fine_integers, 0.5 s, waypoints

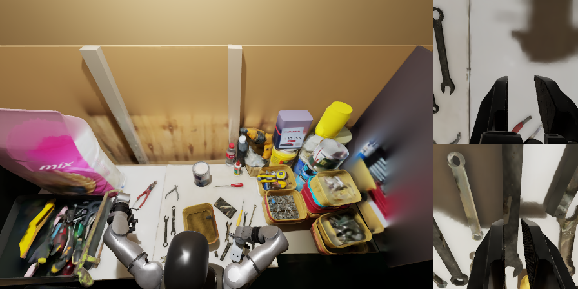R 176 -183 26, -1 0 -100, 30 95 0, 13. L 206 336 132, -18 -4 -98, -18 98 -1, 22. Camera -50 -61 1051, 66 0 -75, 3 -100 2
17648,-18282,2573,-4743,-31002,23,1274,20608,33585,13194,2640,-29497,349,2157

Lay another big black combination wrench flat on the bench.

17132,-18520,1411,-4597,-30984,103,2572,20628,33571,13154,2599,-29486,272,2066
